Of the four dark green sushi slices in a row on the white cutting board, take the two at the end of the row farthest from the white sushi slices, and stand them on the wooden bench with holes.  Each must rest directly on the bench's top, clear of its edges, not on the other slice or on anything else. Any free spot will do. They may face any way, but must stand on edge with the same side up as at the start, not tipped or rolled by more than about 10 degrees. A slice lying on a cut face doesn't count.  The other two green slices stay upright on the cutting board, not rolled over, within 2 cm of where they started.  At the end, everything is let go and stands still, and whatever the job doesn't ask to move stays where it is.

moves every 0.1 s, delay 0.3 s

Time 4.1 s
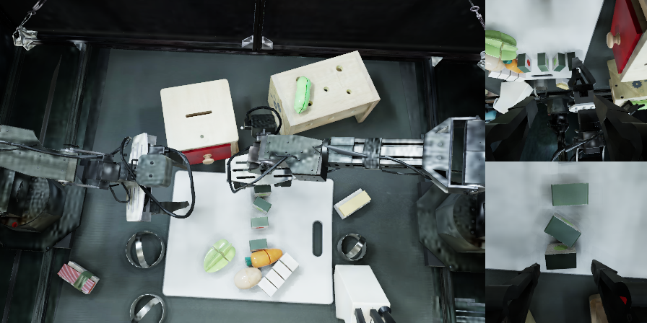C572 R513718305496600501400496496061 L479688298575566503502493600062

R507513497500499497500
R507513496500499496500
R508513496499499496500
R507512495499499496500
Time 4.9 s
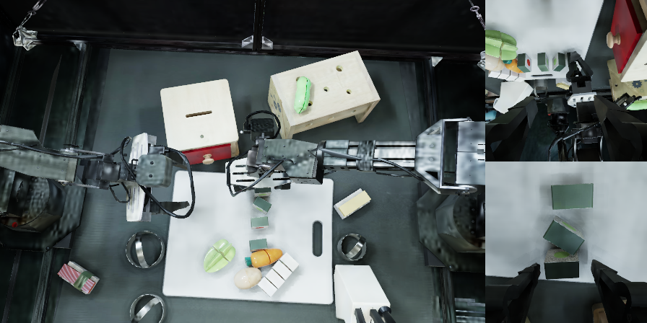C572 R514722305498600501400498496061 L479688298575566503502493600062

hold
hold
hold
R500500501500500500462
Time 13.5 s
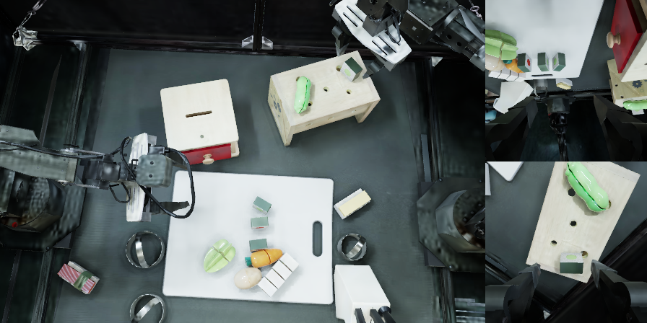C572 R556677355501600500437500578061 L479688298575566503502493600062

R466526441501489501500
R468537446501489501500
R470548451501489500500
R470555453500489499500
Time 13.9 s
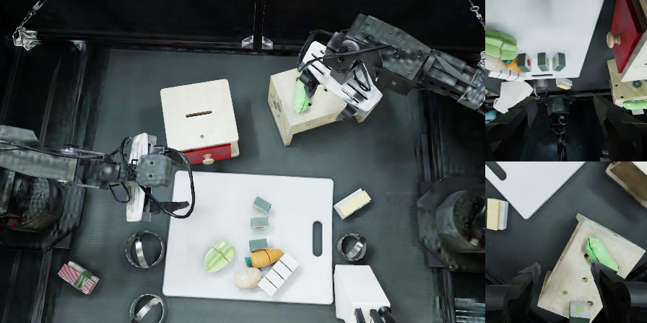C572 R541680333500600501428499570061 L479688298575566503502493600062

R469552453500489499500
R469549453500490499500
R470539456500491500500
R472530459500492500500
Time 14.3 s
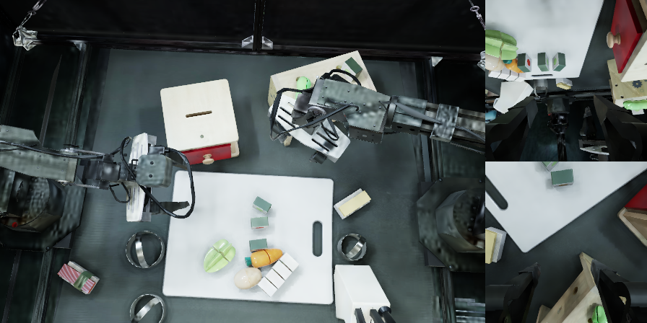C572 R529697315499600501420498560061 L479688298575566503502493600062

R475519469501494501500
R477512476501496501500
R484504486
R490500493
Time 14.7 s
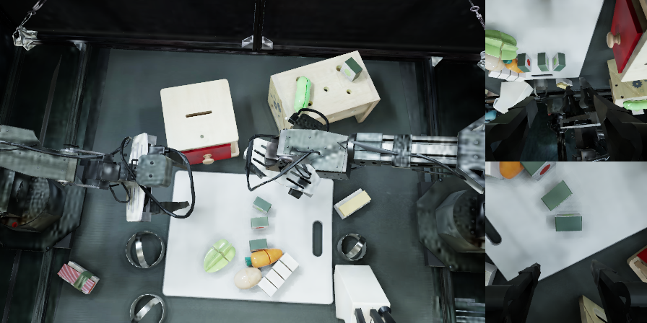C572 R521709303500600500415500553061 L479688298575566503502493600062

R494497496
R495497497
R495497497
R494496497
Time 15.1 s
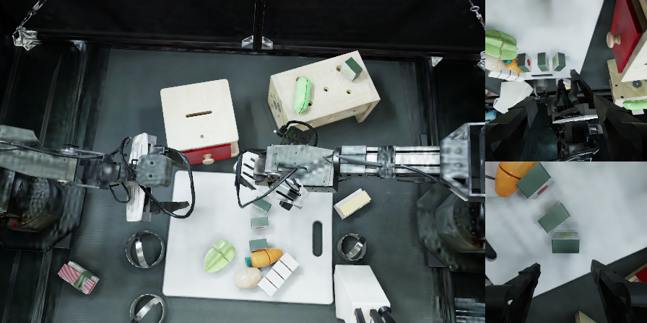C572 R517712299500600501414500552061 L479688298575566503502493600062

R496498497
R497499498
hold
hold
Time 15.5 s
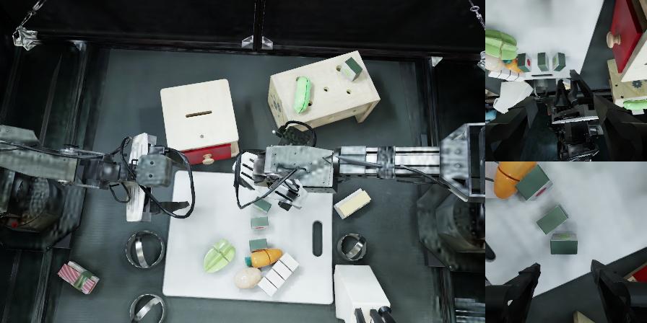C572 R516711299499600501414499551061 L479688298575566503502493600062

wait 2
R500508496500502500500
R500516492500504500500
R500523491
R502526493
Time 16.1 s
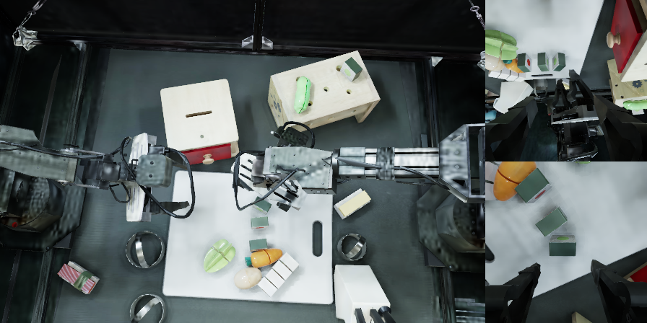C572 R515711298499600501414498551061 L479688298575566503502493600062

R504525497
R504522499
R504517499
R504514499
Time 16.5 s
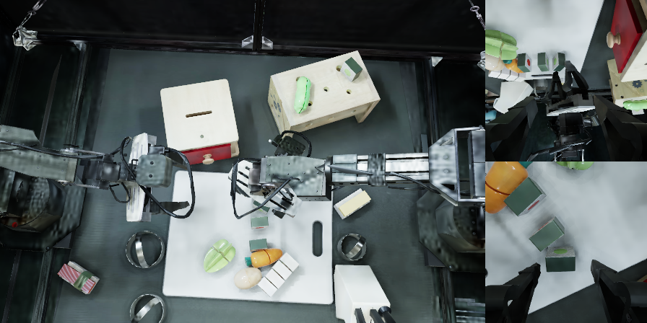C572 R513717296498600501416497554061 L479688298575566503502493600062

R506511499
R506507499
R506505499
R506504499
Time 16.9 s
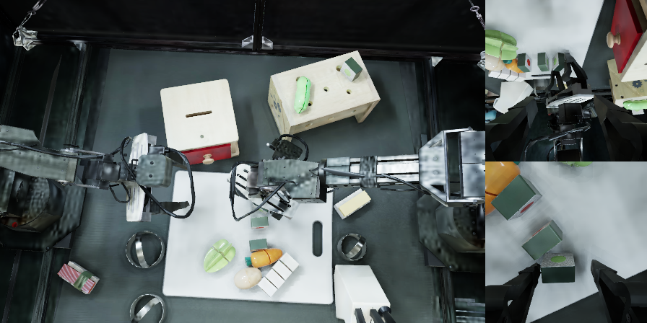C572 R513722296498600501416497554061 L479688298575566503502493600062

R506504499
R505504499
R502501499
hold
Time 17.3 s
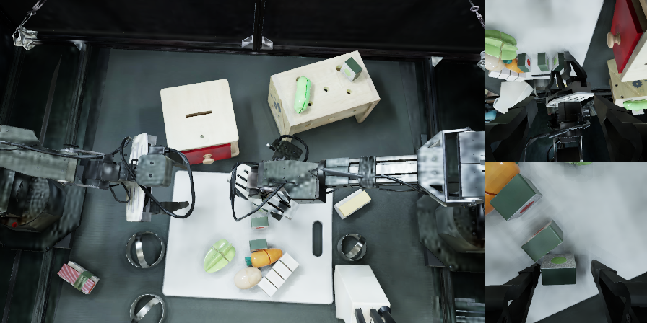C572 R513723296498600501416498554061 L479688298575566503502493600062

hold
hold
R500500500500500500463
R501500500500500500463
R501500500500500500476
